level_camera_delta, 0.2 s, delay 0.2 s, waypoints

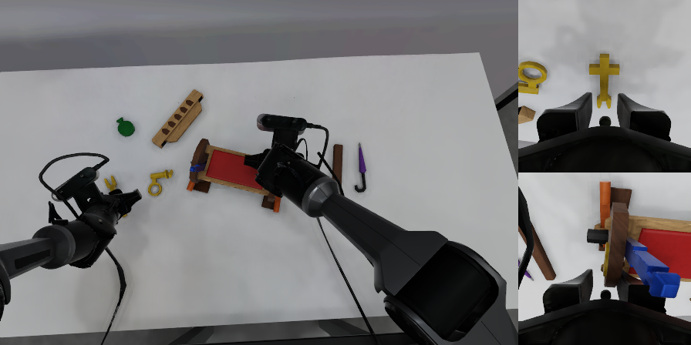R 50 677 242, 9 93 35, -99 3 17, 29. L -325 726 174, -25 85 47, -88 1 -48, 28. Camera 774, 0 95 31, 100 0 0

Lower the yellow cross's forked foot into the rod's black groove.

R494500503501502504499 L500500500500500501501
